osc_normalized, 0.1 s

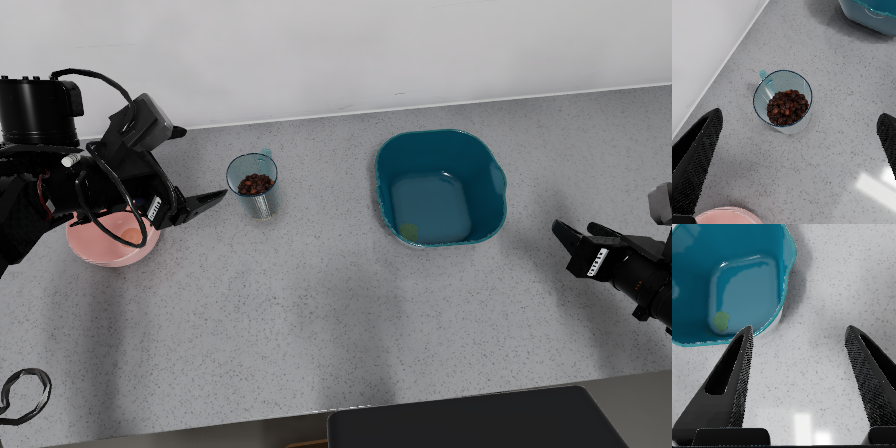R 321 -298 197, 80 15 -59, -4 -96 -29, 60. L 429 190 262, 48 -65 -59, -85 -51 -14, 99. Camera 130 44 728, 39 -4 -92, -10 -100 0

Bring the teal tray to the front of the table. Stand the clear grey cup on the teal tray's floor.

[0.031, 0.010, -0.024, 0.003, 0.020, 0.007, -0.18, 0.030, -0.002, -0.048, 0.004, 0.019, -0.018, -1.00]
